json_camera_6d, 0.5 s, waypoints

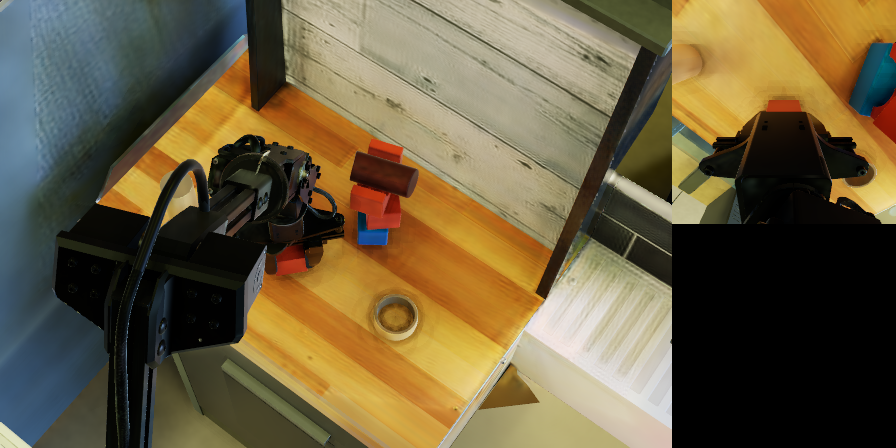R -42 28 961, 1 44 90, 98 -16 7, 29. Camera 895, 0 -46 -89
{"arm": {"position": [-0.042, 0.028, 0.961], "rotation": [-0.174, -0.886, 0.429, 0.985, -0.159, 0.071], "gripper": 0.029}}

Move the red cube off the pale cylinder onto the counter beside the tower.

{"arm": {"position": [-0.042, 0.034, 0.966], "rotation": [-0.167, -0.884, 0.438, 0.986, -0.148, 0.077], "gripper": 0.022}}
